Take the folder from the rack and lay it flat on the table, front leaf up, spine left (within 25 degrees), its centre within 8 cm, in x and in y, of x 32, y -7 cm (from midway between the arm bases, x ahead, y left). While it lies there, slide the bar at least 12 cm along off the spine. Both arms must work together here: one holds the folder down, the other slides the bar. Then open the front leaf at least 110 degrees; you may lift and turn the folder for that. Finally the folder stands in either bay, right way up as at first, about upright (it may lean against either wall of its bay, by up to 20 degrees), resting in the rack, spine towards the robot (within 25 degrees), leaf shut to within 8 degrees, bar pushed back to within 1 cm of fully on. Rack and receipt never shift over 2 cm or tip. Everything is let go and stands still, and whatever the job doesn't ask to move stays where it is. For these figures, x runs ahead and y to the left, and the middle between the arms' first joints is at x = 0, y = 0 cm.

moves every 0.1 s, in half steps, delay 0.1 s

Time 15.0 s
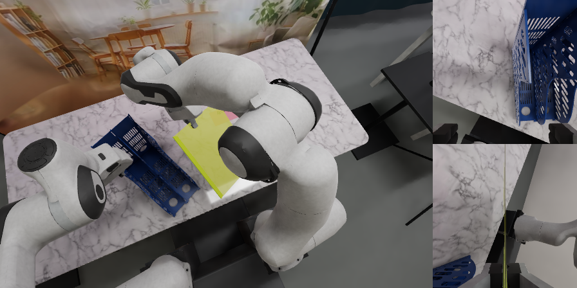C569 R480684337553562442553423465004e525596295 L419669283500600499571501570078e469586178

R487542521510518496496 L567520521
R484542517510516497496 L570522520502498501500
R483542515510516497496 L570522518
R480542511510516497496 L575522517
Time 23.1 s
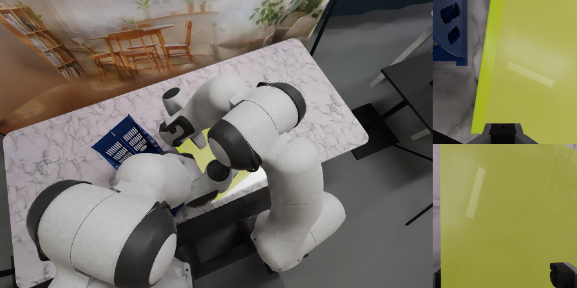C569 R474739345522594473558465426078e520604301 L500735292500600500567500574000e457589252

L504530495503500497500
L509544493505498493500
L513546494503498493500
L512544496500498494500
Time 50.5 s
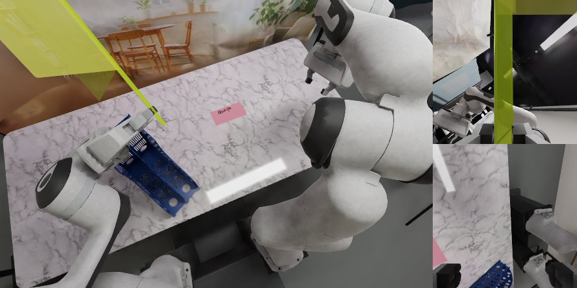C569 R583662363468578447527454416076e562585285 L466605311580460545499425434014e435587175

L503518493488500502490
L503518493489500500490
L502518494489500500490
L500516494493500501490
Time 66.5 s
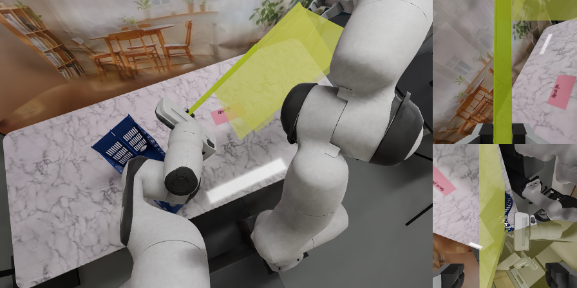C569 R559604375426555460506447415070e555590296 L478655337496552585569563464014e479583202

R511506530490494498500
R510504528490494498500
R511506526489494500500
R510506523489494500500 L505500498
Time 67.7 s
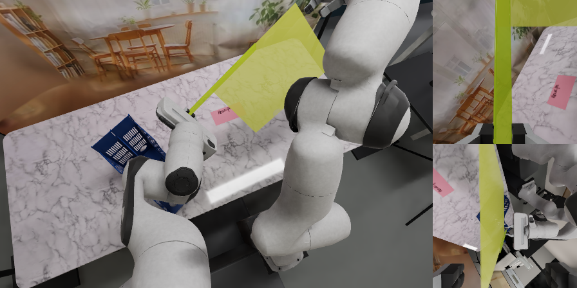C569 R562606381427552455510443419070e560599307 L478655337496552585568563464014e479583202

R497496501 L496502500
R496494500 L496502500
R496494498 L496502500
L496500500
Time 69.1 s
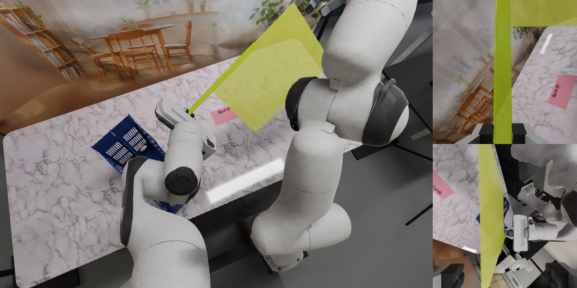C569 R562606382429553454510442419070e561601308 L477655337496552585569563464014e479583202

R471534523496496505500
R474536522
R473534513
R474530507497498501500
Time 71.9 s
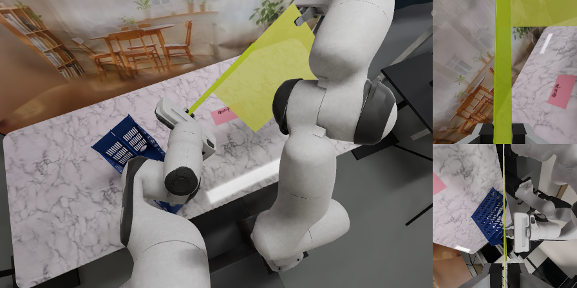C569 R553614382429548449515439422004e554599307 L477655337496553585569563464014e479583202

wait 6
L500500500500500500532
L500500500500500500532
L500500500500500500529
L500500500500500500508
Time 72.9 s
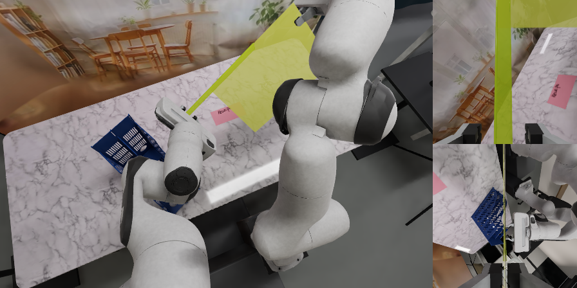C569 R553614382429548449515439422004e554599307 L477655337496553585569563464037e479583202

hold
hold
hold
hold
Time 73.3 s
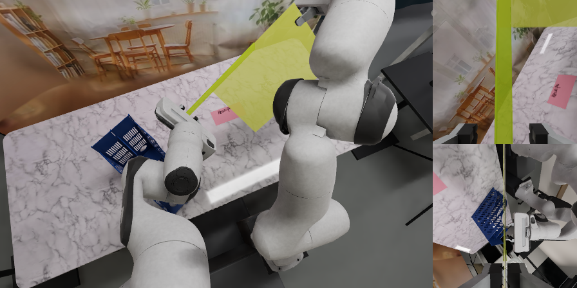C569 R553614382428548449515439422004e554599307 L477655337496553585569563464044e479583202

hold
L502496494
L502494490
R497500497 L497484475496500500500
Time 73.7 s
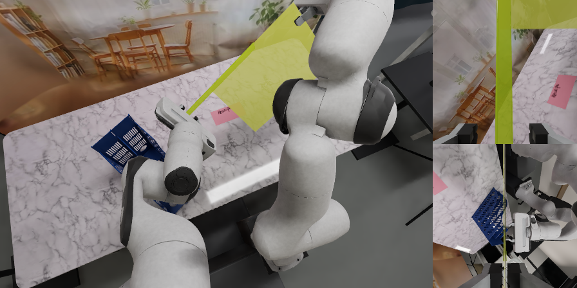C569 R553615382429548449515439422004e554599307 L477655336496552585569563464044e478583201

R496500494500498500496 L492476460491502501500
R486502481504488502496 L471464449479504504500
R476506469507480505496 L451454446473506508500
R465510453510470506496 L428452458468508509500
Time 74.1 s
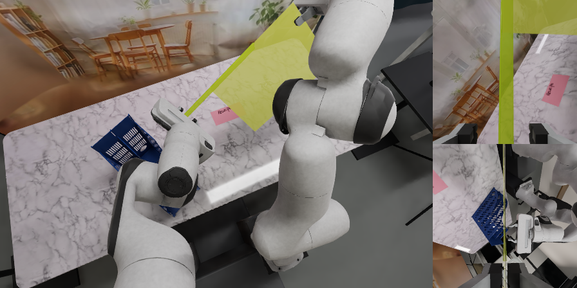C569 R552615382429548449516440421004e554599307 L476653333498558582570559460044e471582196

R457512442512464507496 L415454470468510509500
R457510435511464509496 L417462481468510509500
R459506431511466511496 L416464494468512509500
R464506429511468511496 L416462505468512509500
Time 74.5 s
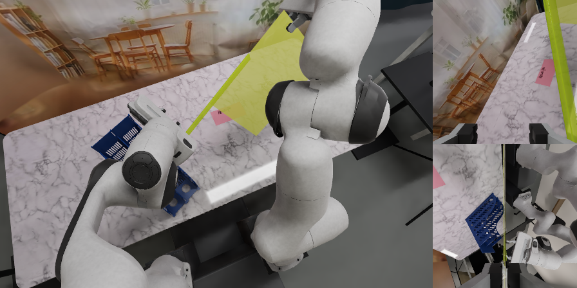C569 R548617379436551442528445421004e551598306 L465649329499569572568553450044e458581187

R466506428512468513496 L411460512468512509500
R475506440511476511496 L433464512475510507500
R472510441511476511496 L431466511474510505500
R469514438511474511496 L428470512472510506500
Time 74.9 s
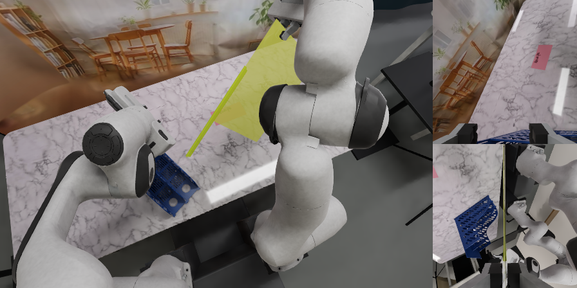C569 R542617373444552435542450424004e547595302 L452646329500579561565546440044e451581186

R465516432513470512496 L415470513468512504500
R471514443509476510496 L436472515477510504500
R470514440511474511496 L431476505477510504500
R470516436511470511496 L429480493473510504500
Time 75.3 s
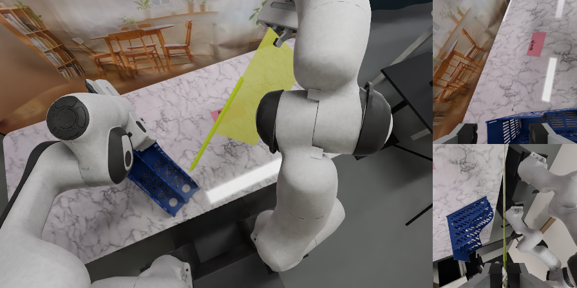C569 R537619367452554431554457428004e544591296 L440643329501588548562538431044e449580189

R469520432513468512496 L422482484471510503500
R465520427513466512496 L417484471473508504500
R464522425513464512496 L413490458474508505500
R464522423513464512496 L413496448474508507500
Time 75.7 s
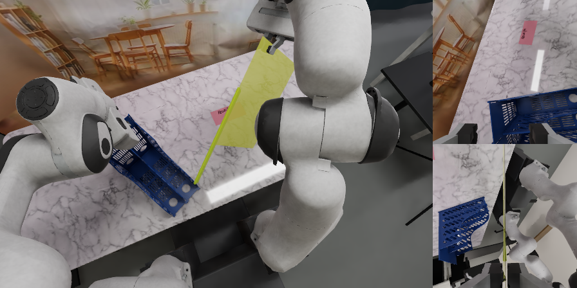C569 R532620362459557428565463434004e543588291 L430644326503593536559527424044e447580191

R476520436509472510496 L435492459480508507500
R478518437509472510496 L434494454482508508500e493502491
R479518435511470511496 L433494447480508507500e493504486
R474520431513466512496 L425498435478508506500
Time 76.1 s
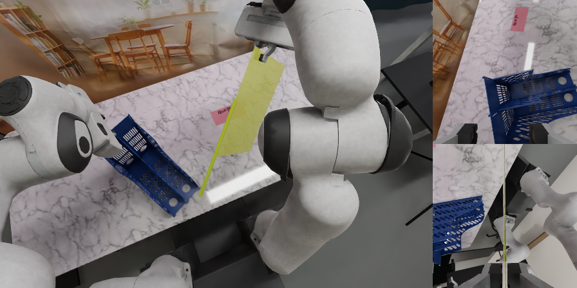C569 R527621356467559426575469442004e544585284 L420646319503597526557520420044e447580191

R477518439510472508496 L440492446483506506500
R473514433510470508496 L438492440483506506500
R470512430511468509496 L436492435482508508500
R464512425513464510496 L425494424478508506500
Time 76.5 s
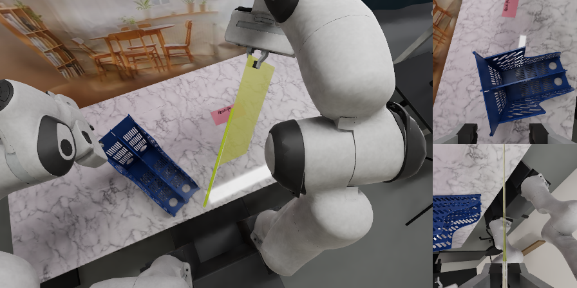C569 R522621351474562426583475450004e546583279 L412649312503599516555512417044e445580190

R472512435510470506496 L439488438484506507500
R466508428512466507496 L440488441485506505500
R461506421513462510496 L442488440484506507500
R465508426513464510496 L448486447484506507500
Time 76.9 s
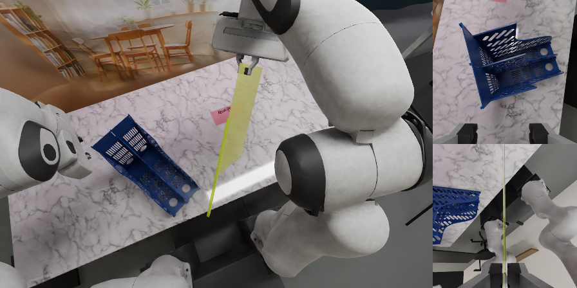C569 R516620344482565426590480460004e549581274 L404651304503600508553505415044e445580189

R458506418515460510496 L454486453489504506500
R455506415518456509496 L462484461491504505500
R462508422514460508496 L470482468491504505500
R459506419516458509496 L476480475494504504500
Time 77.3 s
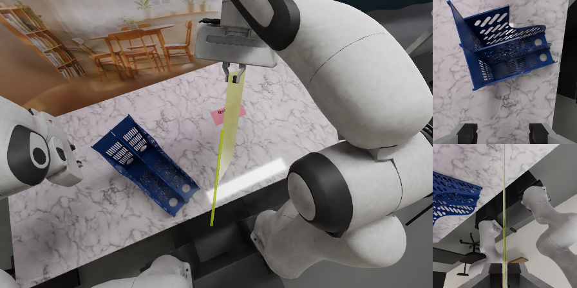C569 R508618336491569429596486474004e552579268 L399652299502600502552501414044e445580189

R458508418518456509496 L482478482496502505500
R466510428516462509496 L483478484498502506500
R462508424516458509496 L484478487498502506500
R461508421518456509496 L484478487498502506500
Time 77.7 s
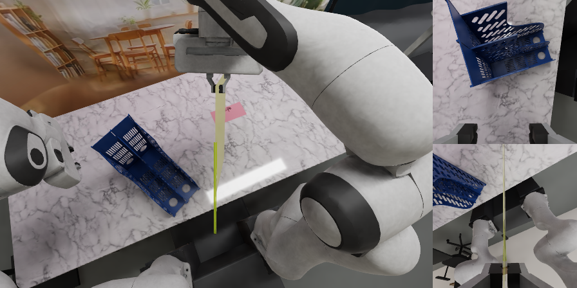C569 R499616328500574433599492490004e555578264 L399652298502600501551500414044e445580189

R468510431516460509496 L487480488
R463510427517458507496 L493486491
R462508424519456508496 L499492493
R469510433517460507496 L503498497
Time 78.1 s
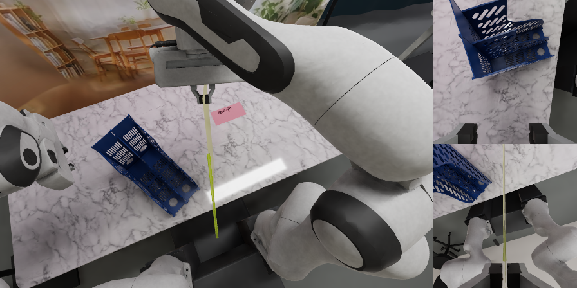C569 R492614320506578438600496505004e556578261 L396650297501600500551500414044e446581188

R463510431519458508496 L504502500
R462508429518456509496 L504504502
R469510438516460509496 L502504501
R466508435519458508496 L500504500
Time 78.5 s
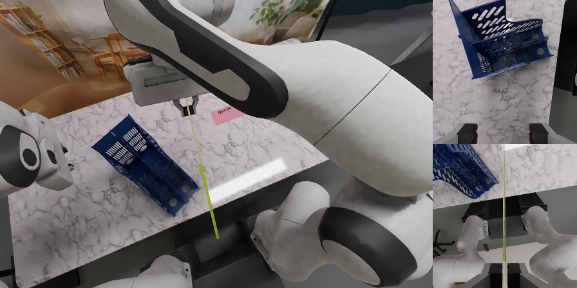C569 R483612311514583446597500524004e557578259 L397649297500600500550500414044e446581188

R462508433520456508496 L500504500
R469508442519460508496 L500504500
R465506438519458508496 L500504500
R461502437520456508496 L500504500
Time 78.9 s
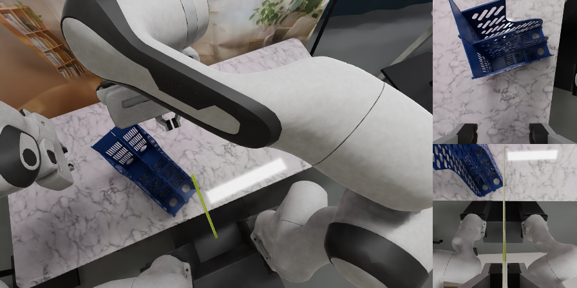C569 R475611302518587455592502540004e557578257 L397649297500600500550500414044e446581188

R466502445519460508496 L500504500
R459502447522458509496
R453504451525456512496
R452524480531462519496
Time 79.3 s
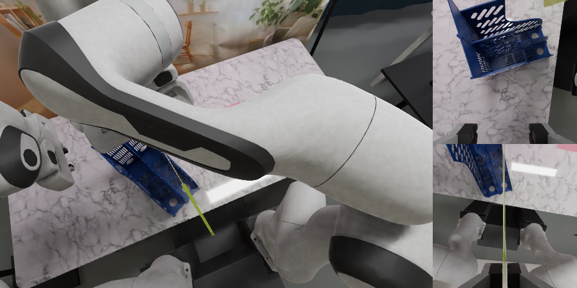C569 R467610294521591465583502555004e556578256 L397650296500600500550500414044e446581188

R453542505535468525496
R464562535536478528496
R478578549534484529496
R495576545529488525496
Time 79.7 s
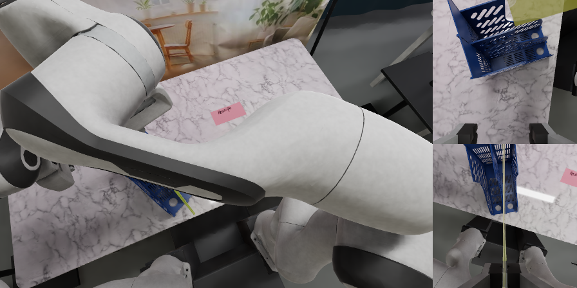C569 R457612294513597479577503564004e555578255 L397650296500600500550500414044e446581188

R505584536524490521496
R510590530523490518496
R511582520518490514496
R516590509516490509496
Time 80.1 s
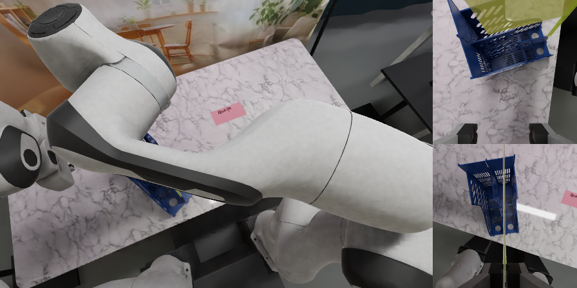C569 R452623303501600492576505565004e559578254 L397650296500600500550500414044e446581188

R517596500513490505496
R518600492509490504496
R520602489508490501496
R522600487506490500496
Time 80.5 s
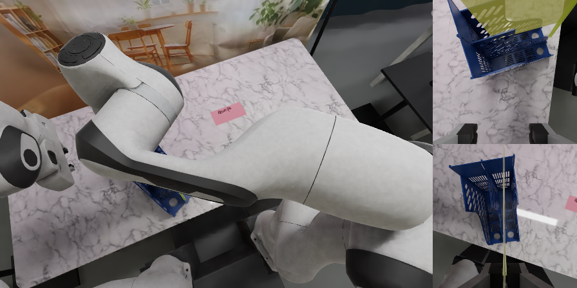C569 R451635305498600495576505565004e560578254 L397650296500600500550500414044e446581188

R522598487506490500496
R520600489506490500496
R518600488506488500496
R515602489506488500496
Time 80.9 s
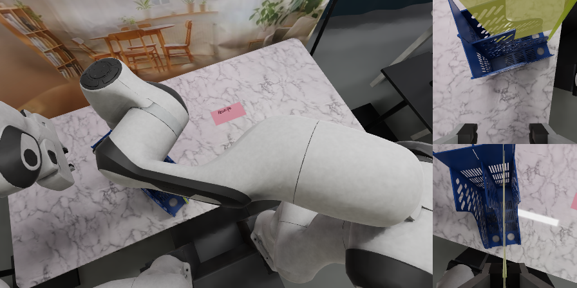C569 R452647305497600495576505565004e560578254 L397650297500600500550500414044e446581188

R515604489506488500496
R513604488504488500496
R515598489504488500496
R513582488503490499496
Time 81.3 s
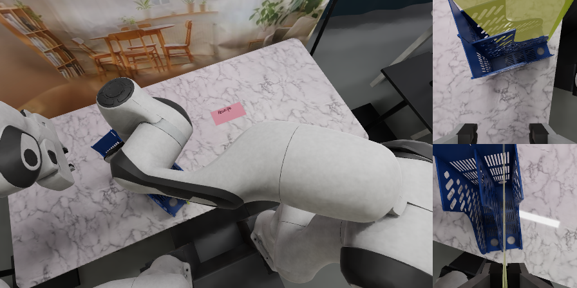C569 R452657305496600496576506565004e558578254 L397650297500600500550500414044e446581188

R515570489503490499496
R513562488503490499496
R514556486503488499496
R518562488502488501496
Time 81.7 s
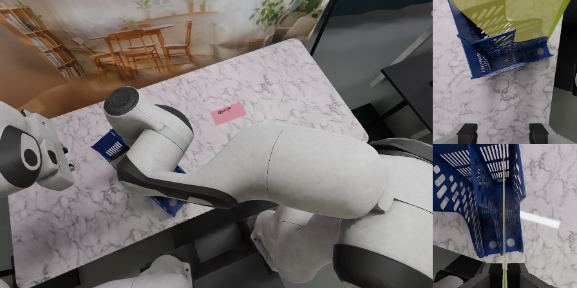C569 R452664305496600496576505565004e556578255 L397650297500600500550500414044e446581188

R520568489500490500496
R520568487501490498496
R500500500500500500496
R500500500
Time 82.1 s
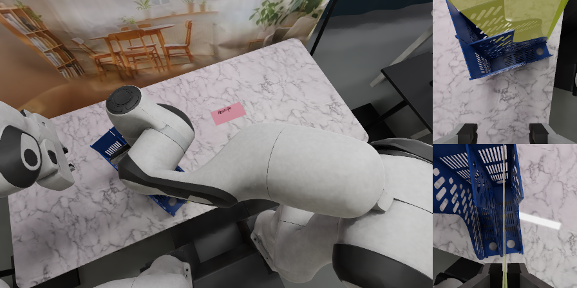C569 R452664306495600497576506564004e556578255 L397650297500600500551500414044e446581188

hold
R500504494
R501508487
R502510484
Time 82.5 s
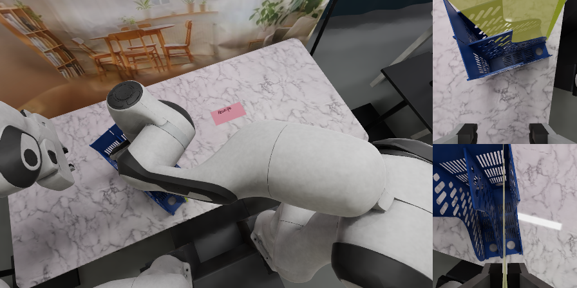C569 R451663308493600497577507563004e556578255 L397650297500600500551500414044e446581188

R502510484
R504508484
R505506487
R506504491
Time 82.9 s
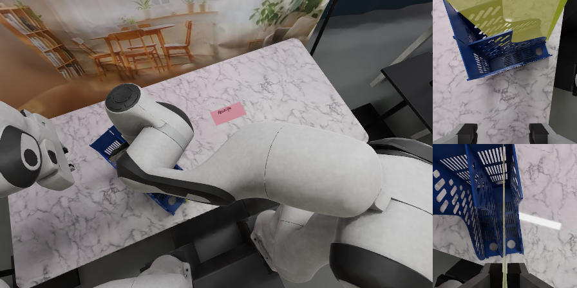C569 R451664307495600497577506564004e555578255 L397650297500600500551500414044e446581188

R506502496
R507502499
R507502499
R507502499
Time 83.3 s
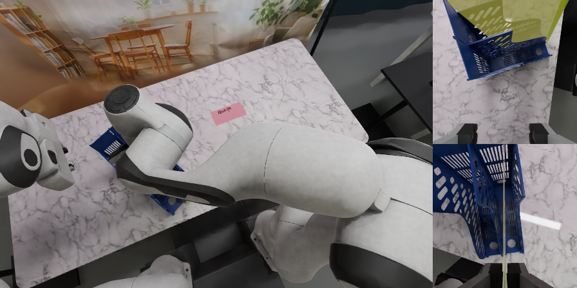C569 R451664307495600497576506565004e555578255 L397650297500600500551500414044e446581188

R507502499
R508498497 L501502498502500494500
R509494495 L504504495503500488500
R510482491503496499496 L509508489508498475500
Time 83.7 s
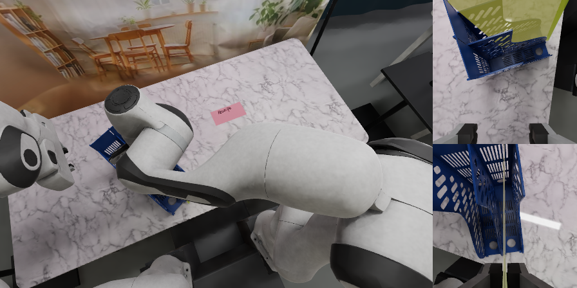C569 R451664306495600497576506565004e556578255 L396650296500600500551500414044e446581188

R509472489503494497496 L515510484511498463500
R511460489506490500496 L520512478514500454500
R508450490508490501496 L523512475517502448500
R509450493513492505496 L529510471518502445500
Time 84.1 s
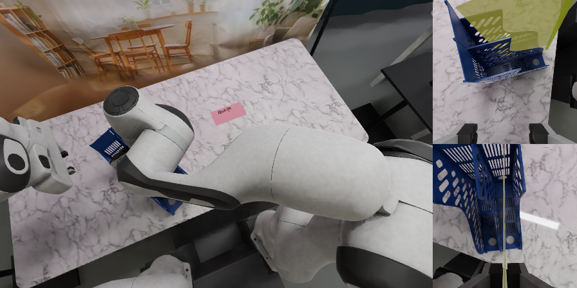C569 R452662304497600497574505567004e558578254 L396652295515599505554496416044e444581187

R509456493516494509496 L532506470519504443500
R509464493518498514496 L534504470519504443500
R512472492519500516496 L535502471519504443500
R509478493520504519496 L535500473518504445500
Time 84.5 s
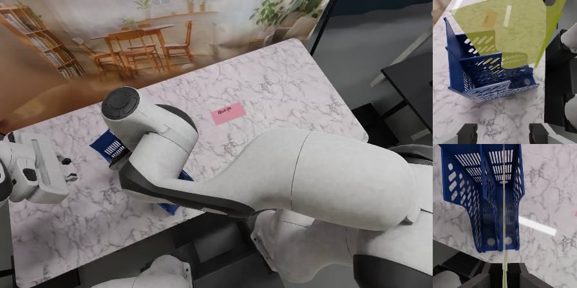C569 R454657303494600502571503571004e563578252 L398655291539591513554489417044e441582185

R509480495520506519496 L533500477518504449500
R508482497517506518496 L529496482517504459500
R506484500515506517496 L528496485515504463500
R506484502515506517496 L527494487515504463500
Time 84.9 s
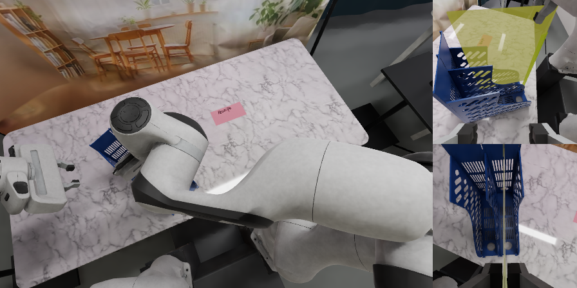C569 R455655301488599508570503571004e569579250 L400657287558579520553482417044e438583184

R505484504516506515496 L527494487517504464500
R505484504516506515496 L522494487515504467500e470514479
R503484503514506514496 L520494489514504471500e468516478
R500486504511506511496 L519490495511506479500
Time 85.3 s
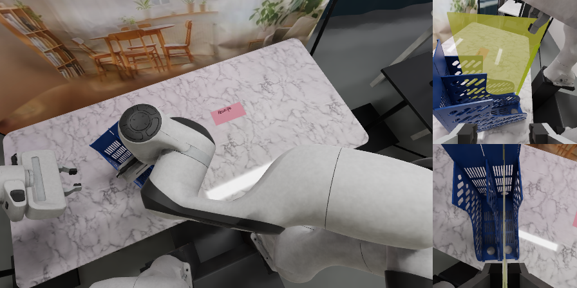C569 R456654301484598512570503572004e572580248 L402658285567570524551479417044e436584183

R500488506509506510496 L520486499510506485500
R497488507508506507496 L517484500509506489500
R496490509508508507496 L517484500508506490500
R496490509506508507496 L515484500508506490500
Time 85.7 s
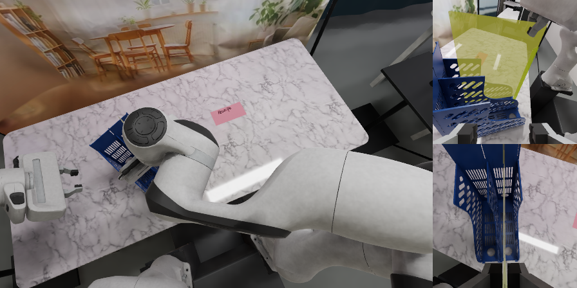C569 R457654300482597514570503572004e574580247 L402658285571566525550477416044e434585181

R497492507507506505496 L511486500507506494500
R498494504 L506490500506504496500
L503494499
hold
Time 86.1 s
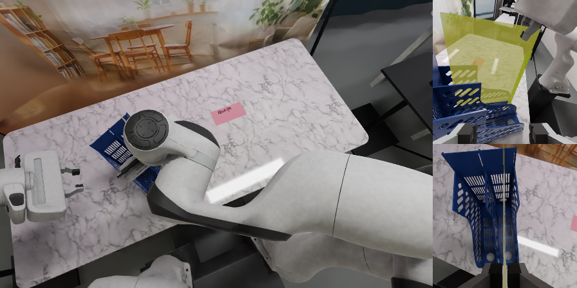C569 R456653301480596517572503570004e574580246 L404656285574562525547478415044e433585180

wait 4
R497502503
R493504506
R489504511
R486506514
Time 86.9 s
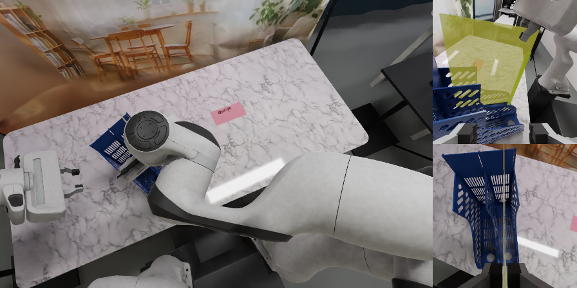C569 R456652301479596518572503569004e574580246 L404656285574562525547479414044e433585180

R485508516
R482512517
R479514520
R480512518
